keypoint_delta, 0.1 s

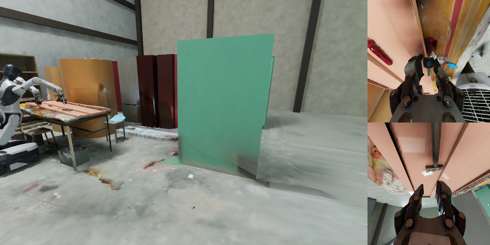R -2068 521 3010, 32 95 -3, 38 -10 92, 31. L -2690 571 3198, -6 99 13, -60 7 -80, 24. Camera 657, 0 28 96, 100 0 0

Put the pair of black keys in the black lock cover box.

R500500500498500496502499504 L478493527512498518484502480
